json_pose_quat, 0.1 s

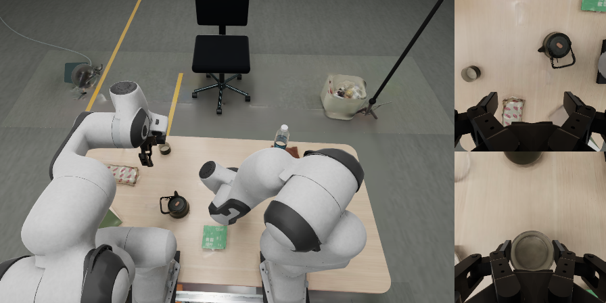R 234 -95 76, -2 -42 -91, -100 4 0, 53. L 336 251 315, 0 0 -100, -100 0 0, 85. Camera -178 -17 1121, 55 -1 -84, 0 -100 1
{"right": {"position": [0.234, -0.095, 0.076], "rotation": [0.154, 0.677, -0.705, 0.147], "gripper": 0.053}, "left": {"position": [0.336, 0.251, 0.315], "rotation": [0.000, -0.707, 0.707, 0.001], "gripper": 0.085}}

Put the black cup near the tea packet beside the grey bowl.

{"right": {"position": [0.268, -0.126, 0.077], "rotation": [0.164, 0.625, -0.752, 0.135], "gripper": 0.013}}
